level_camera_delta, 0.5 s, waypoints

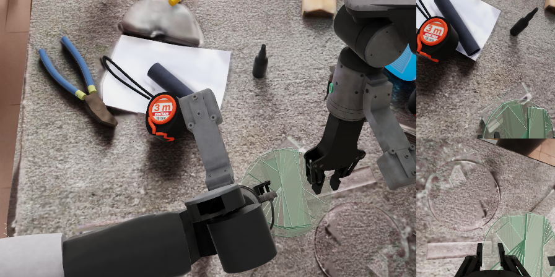R 180 752 253, -7 89 -44, -95 -20 -25, 22. L 56 753 236, 14 90 41, 93 -26 26, 18. Camera 816, 0 92 40, 100 0 0

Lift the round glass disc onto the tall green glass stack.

R489499496499501503496 L509500500501502498496
